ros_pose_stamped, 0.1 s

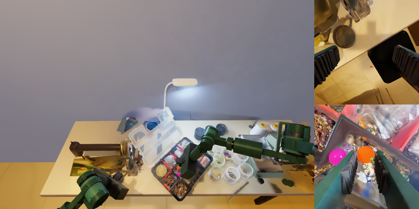R 397 -123 57, 6 25 -97, 97 -24 0, 25. L 287 189 117, 22 -13 -97, -50 -86 0, 80. Base. Camera 58 -1 899, 71 1 -71, 1 -100 -1
right_pose: {position: {x: 0.3975, y: -0.1227, z: 0.0570}, orientation: {x: -0.782, y: -0.609, z: -0.102, w: 0.081}}
right_gripper: {position: 0.0245}
left_pose: {position: {x: 0.2869, y: 0.1887, z: 0.1169}, orientation: {x: 0.957, y: -0.259, z: 0.122, w: 0.034}}
left_gripper: {position: 0.0800}
base: {forward: 0.0000, left: 0.0000, turn_left: 0.000}

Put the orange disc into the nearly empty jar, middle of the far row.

right_pose: {position: {x: 0.3975, y: -0.1228, z: 0.0570}, orientation: {x: -0.782, y: -0.609, z: -0.102, w: 0.081}}
right_gripper: {position: 0.0194}
left_pose: {position: {x: 0.2870, y: 0.1888, z: 0.1170}, orientation: {x: 0.958, y: -0.258, z: 0.123, w: 0.034}}
base: {forward: -0.0002, left: -0.0001, turn_left: 0.000}
